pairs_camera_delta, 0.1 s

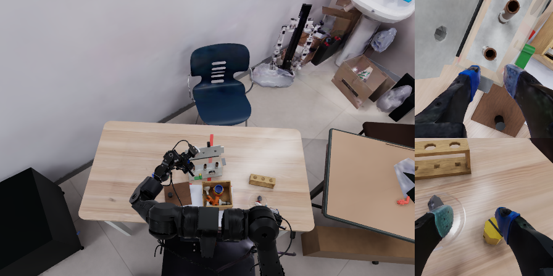R 313 345 1252, 36 -55 76, 93 32 -21, 44. L -86 137 1282, 34 24 91, 59 70 -40, 24. Camera 1324, 1 -50 -86

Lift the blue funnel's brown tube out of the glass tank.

R: position x=-21 y=-28 z=-10 rotation rx=-4.5 ry=-4.6 rz=-7.3 grip=+1 | L: position x=+2 y=-2 z=+7 rotation rx=-0.4 ry=-0.3 rz=+0.4 grip=+1
